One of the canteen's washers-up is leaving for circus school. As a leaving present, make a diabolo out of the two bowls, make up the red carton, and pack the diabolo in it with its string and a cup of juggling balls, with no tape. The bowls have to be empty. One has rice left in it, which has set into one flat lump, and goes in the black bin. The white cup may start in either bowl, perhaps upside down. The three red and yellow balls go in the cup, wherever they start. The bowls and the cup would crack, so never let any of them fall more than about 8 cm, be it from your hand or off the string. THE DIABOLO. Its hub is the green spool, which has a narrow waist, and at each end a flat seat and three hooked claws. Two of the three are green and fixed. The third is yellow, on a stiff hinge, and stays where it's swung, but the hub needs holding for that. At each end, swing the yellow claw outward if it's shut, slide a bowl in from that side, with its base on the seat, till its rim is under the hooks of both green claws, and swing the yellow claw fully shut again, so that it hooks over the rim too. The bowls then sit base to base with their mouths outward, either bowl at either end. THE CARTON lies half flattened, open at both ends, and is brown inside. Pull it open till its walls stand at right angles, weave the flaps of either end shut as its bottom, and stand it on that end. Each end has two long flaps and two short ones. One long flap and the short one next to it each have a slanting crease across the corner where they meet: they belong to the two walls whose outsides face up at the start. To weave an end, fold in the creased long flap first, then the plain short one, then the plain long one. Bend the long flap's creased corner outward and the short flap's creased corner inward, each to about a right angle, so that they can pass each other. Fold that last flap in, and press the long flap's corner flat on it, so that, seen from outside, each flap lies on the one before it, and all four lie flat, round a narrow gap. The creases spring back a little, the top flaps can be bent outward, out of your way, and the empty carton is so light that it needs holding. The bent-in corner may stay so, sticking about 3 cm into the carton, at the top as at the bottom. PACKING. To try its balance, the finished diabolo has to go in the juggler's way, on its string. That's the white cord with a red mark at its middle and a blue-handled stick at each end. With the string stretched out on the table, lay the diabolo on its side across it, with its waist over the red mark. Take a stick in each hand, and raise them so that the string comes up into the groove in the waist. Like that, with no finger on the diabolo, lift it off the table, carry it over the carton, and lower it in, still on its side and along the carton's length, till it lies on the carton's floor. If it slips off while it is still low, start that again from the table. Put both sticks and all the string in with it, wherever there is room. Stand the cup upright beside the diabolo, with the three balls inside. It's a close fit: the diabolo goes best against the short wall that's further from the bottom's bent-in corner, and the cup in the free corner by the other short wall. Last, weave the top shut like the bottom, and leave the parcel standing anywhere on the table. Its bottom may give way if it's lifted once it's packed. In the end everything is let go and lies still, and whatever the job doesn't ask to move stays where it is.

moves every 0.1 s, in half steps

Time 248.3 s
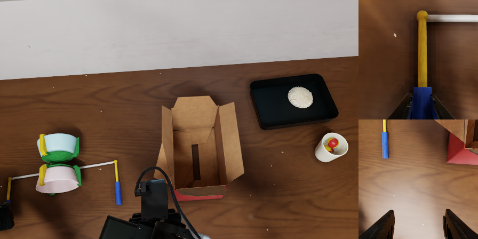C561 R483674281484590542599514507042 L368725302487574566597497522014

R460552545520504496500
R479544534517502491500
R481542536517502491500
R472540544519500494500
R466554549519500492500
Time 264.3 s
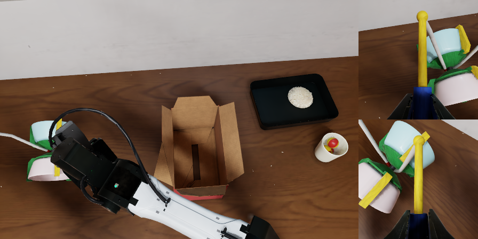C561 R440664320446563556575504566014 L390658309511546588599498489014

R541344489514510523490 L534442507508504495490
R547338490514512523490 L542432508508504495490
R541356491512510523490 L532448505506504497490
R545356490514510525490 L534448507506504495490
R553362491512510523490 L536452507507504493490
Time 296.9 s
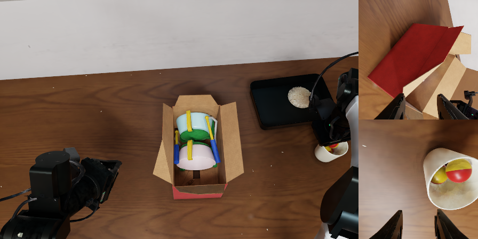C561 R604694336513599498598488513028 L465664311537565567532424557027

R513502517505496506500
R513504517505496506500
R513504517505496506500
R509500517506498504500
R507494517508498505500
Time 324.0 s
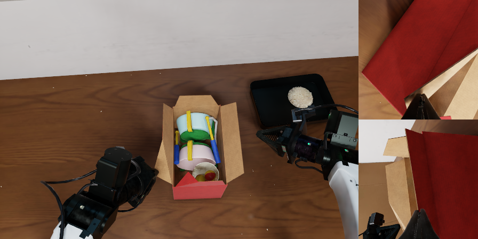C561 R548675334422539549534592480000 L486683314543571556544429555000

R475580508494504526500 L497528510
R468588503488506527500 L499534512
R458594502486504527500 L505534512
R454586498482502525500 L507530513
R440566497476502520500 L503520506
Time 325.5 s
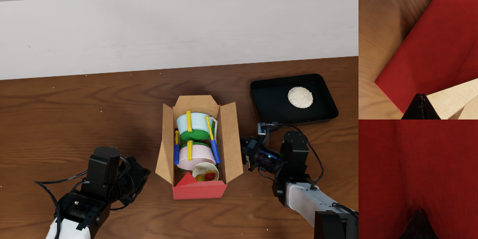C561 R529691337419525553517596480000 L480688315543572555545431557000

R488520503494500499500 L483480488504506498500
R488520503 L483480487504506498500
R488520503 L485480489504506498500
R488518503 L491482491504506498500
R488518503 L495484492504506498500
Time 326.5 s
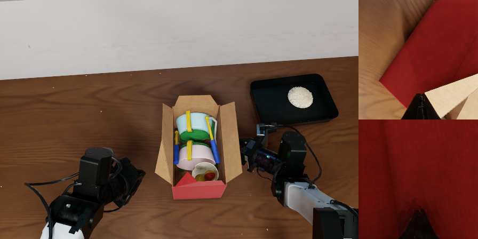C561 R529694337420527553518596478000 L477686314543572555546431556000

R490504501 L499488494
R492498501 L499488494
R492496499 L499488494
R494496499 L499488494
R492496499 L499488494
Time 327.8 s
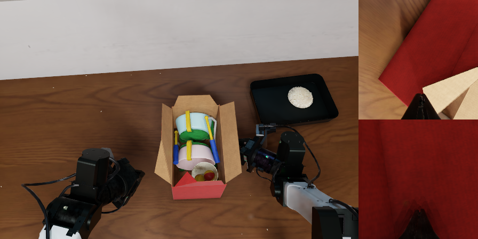C561 R528694337420528553518596477000 L477685314544571555546430554000

R494496499
R492496499
R492496499
R494496499
R496496502
R496496502
R496496502 L490496519509508489500
R496496500 L479496538518514479500
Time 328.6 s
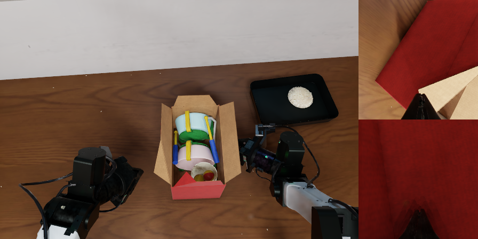C561 R528694337420528553518596477000 L475683316546567558543426551000

R496494502 L474502548522522472500
R496496500 L483524539517530471500
R496494502 L489528533515536469500
R496494500 L491520531519538467500
R496494500 L511514541517534467500
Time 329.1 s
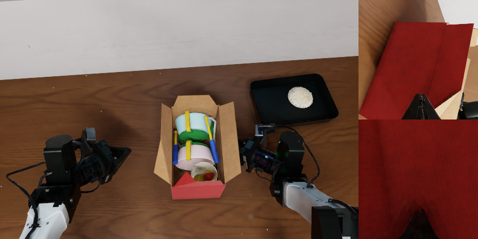C561 R528694337420528553518596477000 L468681330564545563534411530000

R496496502 L528512551515532471500
R496494502 L550510554504524478500
R496494500 L561500561499514486500
R496494502 L558492553499508490500
R496494500 L561496555497504494500
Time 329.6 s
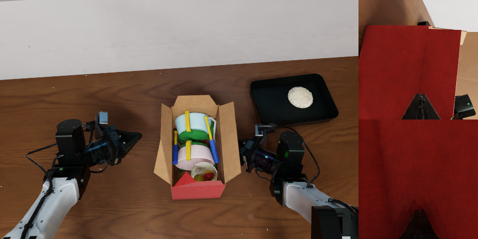C561 R528694337420528553518596477000 L476682340575534557528406520000

R496494500 L557504565492500495500
R496494500 L553506563492498497500
R496494500 L532508543494496497500
R496494500 L516510525496494500500
R496494500 L521488516496494500500
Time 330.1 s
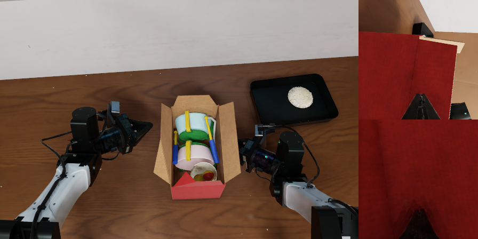C561 R528694337420528553518596477000 L482681347576534556527406521000

R498494502 L535466515
R498494502 L555456513
R498494502 L565452512
R500494502 L573470510497502506500
R500494502 L575484511493504511500
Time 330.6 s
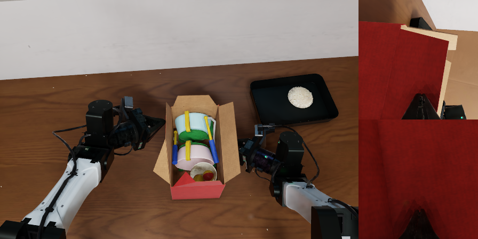C561 R528694337420528553518596477000 L492677348576538553529408525000

R500494502 L571508512492510517500
R498494502 L565538516492512523500
R498494502 L549572514490514527500
R500494502 L539588513491516529500
R500494502 L527590512496512522500
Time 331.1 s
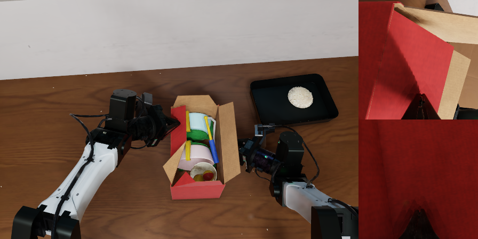C561 R528694337420528553518596477000 L502683348574552543543414529000

R498494502 L521590510501508516500
R498494502 L514574505499504510500
R500494502 L510562501495502510500
R500494502 L508556495491500507500
R498494502 L508556495491500507500
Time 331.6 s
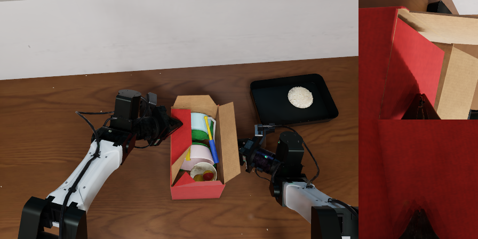C561 R528694337420528553518596477000 L503686350574552542546414524000

R500494502 L486530501494502503500
R500494502 L463502509494506499500
R498494502 L446476515496510496500
R500494502 L439446529507512489500
R500494502 L458446551511514487500
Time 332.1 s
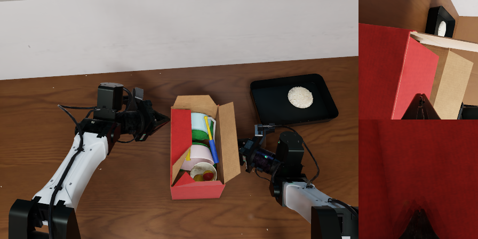C561 R528694337420528553518596477000 L493680352576552540545414526000

R498494502 L472466564509514489500
R498494502 L489492553505512492500
R500494502 L493510558500510496500
R500494502 L494510568500508498500
R500494502 L494510566502506498500
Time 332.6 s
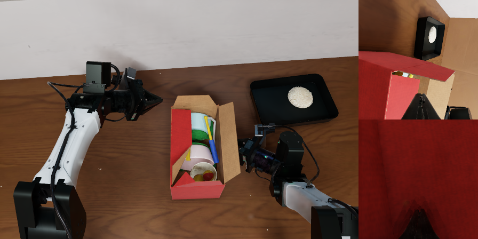C561 R528694337420528553518596477000 L489676363579548538543413523000

R500494502 L498514570
R500494502 L503514579
R498494502 L506514565
R500496502 L533522537
R500496502 L555520517
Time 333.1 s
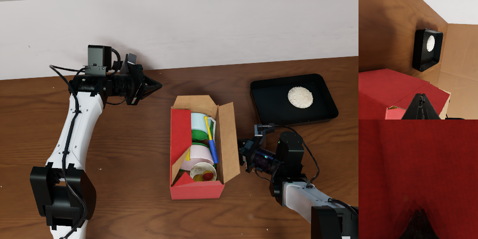C561 R528694337419527552518596477000 L489675375579548538543412520000

R500496502 L565516514
R500496502 L559522509
R500496502 L551530508494498499500
R500496502 L541532512494496499500
R500496502 L537536509492496501500
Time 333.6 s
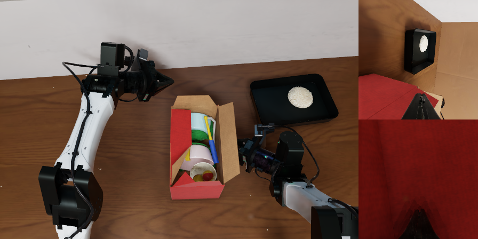C561 R528694337419527552518596477000 L497672377581545539542411516000

R500496504 L540542503488496501500
R500496502 L536542505488498501500
R500496502 L534542505488498501500
L530542507490498501500
L532538507492496501500
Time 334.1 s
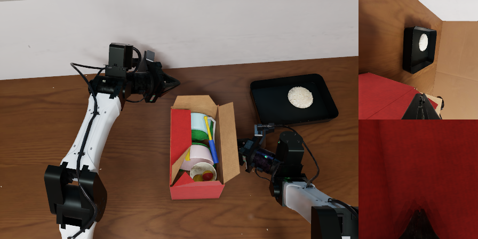C561 R528694337419527552518596477000 L502673376581545538542411518000

L532532507492498501500
L526534504492498501500
L520534506492498501500
L515534507492498501500
L515534507492498501500
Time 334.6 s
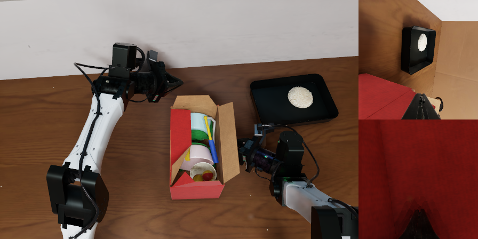C561 R527694337419527552518596478000 L504673376581545538542411518000

L515534507492498501500
L515532507494498501500
L515530507494498501500
L516530505494498501500
L516530505494498501500
L516530505494498501500
L516530505494498501500
L516530505494498501500
L514530503494500501500
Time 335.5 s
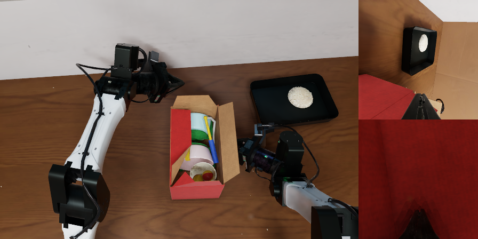C561 R527694337419527552518596478000 L504674377580546538542411519000

L508524505
L504514504
L502508504
L502506502
L502506502
L502506502
L502506502
L502506502
L502506502
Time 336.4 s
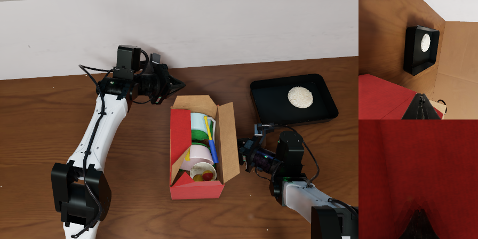C561 R527694337419527552518596478000 L505677377580547538542412521000

L502504502
L502504502
hold
hold
hold
L510494477
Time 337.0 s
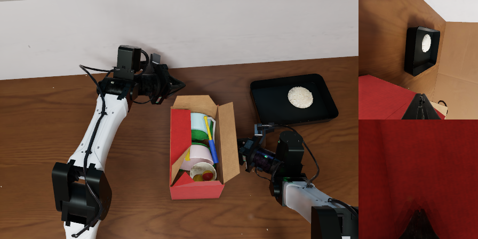C561 R527694337419527552518596478000 L505678377580547538542412521000

L518490453
L520486429
L521454421
R520492500498502496500 L515448419506500497500
R540486501495502492500 L513464417506502497500
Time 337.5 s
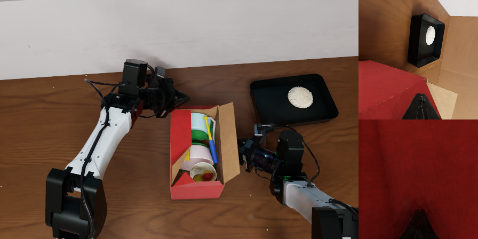C561 R528694337419528552518595475000 L508681368579548537543413522000

R554474501499502490500 L506502426
R562462505507502489500 L501528438
R546468506511500491500 L498522458
R526464504513498493500 L497522466
R512464503508498497500 L498516474
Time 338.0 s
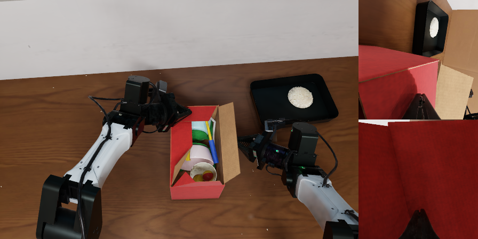C561 R534689337421535550523593471000 L510686359580547537542412521000

R510460503506500499500 L498522472
R510466503508500499500 L498522474
R510474501 L498522476
R508480501 L498522478
R508480501 L498528478
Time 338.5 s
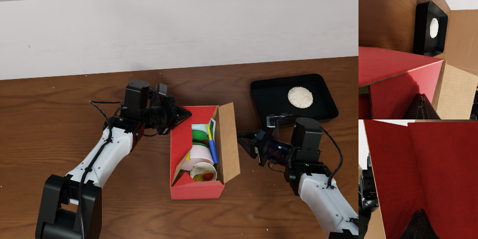C561 R534684337421534551523593473000 L510688358580545539541411519000

R508476503 L498534478494500501500
R508476501 L498538476492500503500
R508478501 L496544476492498503500
R508482501 L496546476490498503500
R510486503 L496546476488498505500
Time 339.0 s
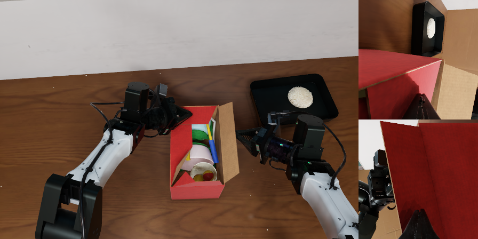C561 R534680337421534551523593473000 L510688359582542539539410516000

R510490503 L496544474487500507500
R510492501 L494544475487500507500
R510494501 L496544476487500507500
R510494501 L496544476490500505500
R510494501 L496544476490500505500
R510494501 L494544475487500507500
R510494501 L496544474487500507500
R508494501 L496544476487500507500
R504496500 L496544476487500507500
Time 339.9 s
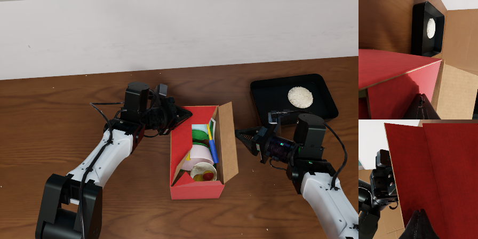C561 R534679338421534551523594474000 L510688359582542539539409516000

R504498500 L496544476488500505500
R504500500 L496542476490500505500
R504500500 L496544476487500507500
R504500500 L494544475487500507500
R504500500 L494544475487500507500
R504500500 L496544476489500507500
R504500500 L496542476490500505500
R504500500 L496544476487500507500
R504500500 L494544475487500507500
L494544475487500507500
L496542476490500505500
L496542476490500505500
L496544476487500507500
R476496500 L494544475487500507500
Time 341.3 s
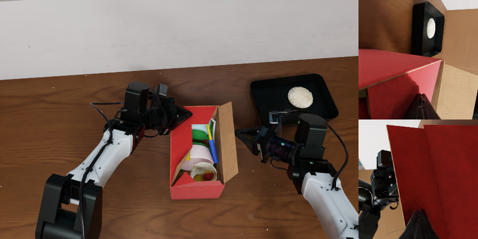C561 R534679338421534551523594474000 L510688359582542539539409516000

R452490502 L494544475487500507500
R436492502494506496500 L496544476490500505500
R424504497485510491500 L496542476490500505500
R430524502479516482500 L494544475487500507500
R439540505476522476500 L494546475487500507500
